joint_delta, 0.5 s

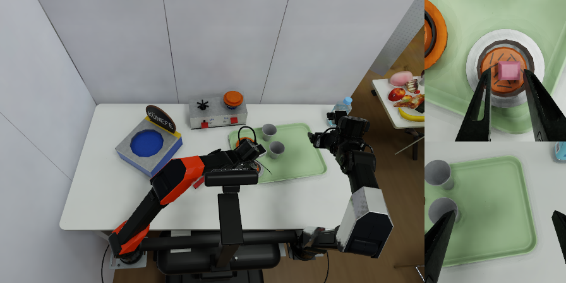R joints -10 78 -69 29 7 -5, 313 -365 227, 78 -3 -63, -3 -100 0, 89. L joints -61 130 -101 19 2 1, 276 -137 51, 32 -54 -78, -86 -51 0, 29. Camera -169 40 955, 53 -2 -85, -1 -100 1

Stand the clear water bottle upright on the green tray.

R442592507398499503500 L512397589504509490499
